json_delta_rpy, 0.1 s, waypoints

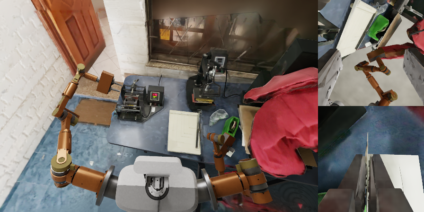R 283 -526 115, -3 -74 -68, -70 50 -51, 1. L 662 317 303, -10 -91 -40, 45 -40 80, 41. Camera -140 -3 1265, 56 1 -83, 4 -100 1

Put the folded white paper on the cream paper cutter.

{"right": {"position": {"x": 1.0, "y": 4.1, "z": 7.4}, "rotation": {"roll": -0.5, "pitch": -1.2, "yaw": 0.0}, "grip": 0.00}, "left": {"position": {"x": -0.1, "y": -0.2, "z": 0.0}, "rotation": {"roll": 0.1, "pitch": 0.7, "yaw": 0.4}, "grip": 0.50}}
